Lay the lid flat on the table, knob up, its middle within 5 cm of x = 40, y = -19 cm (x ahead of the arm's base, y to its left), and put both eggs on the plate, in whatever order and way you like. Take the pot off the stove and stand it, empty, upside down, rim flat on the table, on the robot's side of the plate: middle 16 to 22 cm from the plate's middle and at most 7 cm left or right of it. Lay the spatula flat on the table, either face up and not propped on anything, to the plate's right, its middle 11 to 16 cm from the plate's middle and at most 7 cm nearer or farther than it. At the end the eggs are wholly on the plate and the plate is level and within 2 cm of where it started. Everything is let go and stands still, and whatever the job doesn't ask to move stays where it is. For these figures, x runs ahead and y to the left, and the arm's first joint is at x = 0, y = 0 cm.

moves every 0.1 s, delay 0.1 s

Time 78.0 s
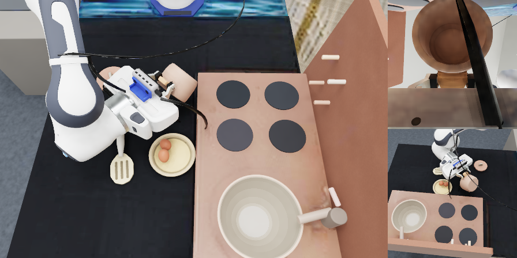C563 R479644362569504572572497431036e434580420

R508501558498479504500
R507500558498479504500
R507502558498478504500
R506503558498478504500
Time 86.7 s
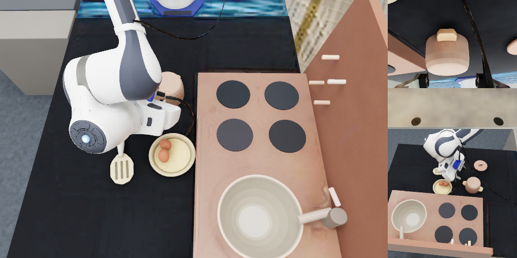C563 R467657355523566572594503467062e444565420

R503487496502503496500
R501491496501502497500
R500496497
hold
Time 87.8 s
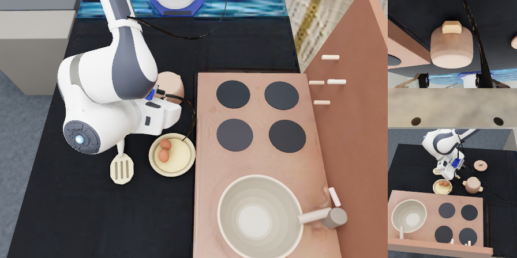C563 R468654354526564572594500466062e444565420

hold
hold
hold
hold
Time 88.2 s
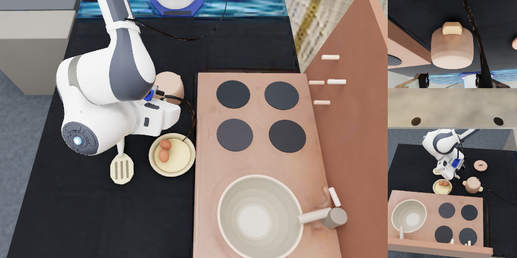C563 R468654354527564572594499465062e444566420

hold
hold
hold
hold
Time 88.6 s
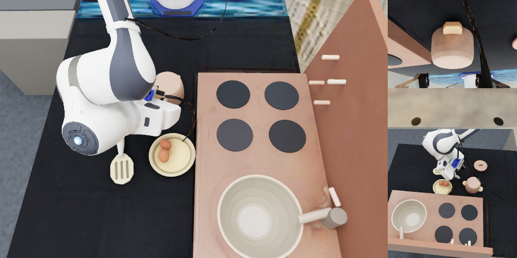C563 R468654354527564572594499465062e444566420

done
